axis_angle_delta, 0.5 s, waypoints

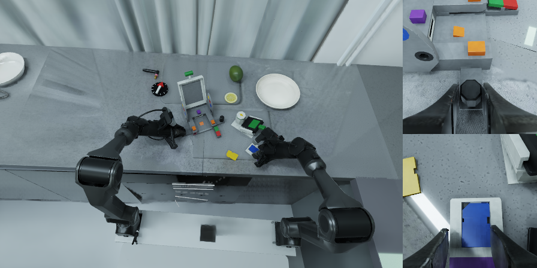R 270 -178 24, 30 42 -86, 78 -62 -3, 37. L 338 129 29, 33 -69 -65, -90 -43 0, 18. Camera -115 28 873, 47 2 -88, 6 -100 1

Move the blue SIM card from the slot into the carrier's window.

right position: 1.1 0.4 1.2; rotation: 0.41 -0.90 -0.15 3.0; gripper: 3.7
left position: 1.2 1.5 -0.1; rotation: -0.08 -0.02 1.00 3.2; gripper: 0.0
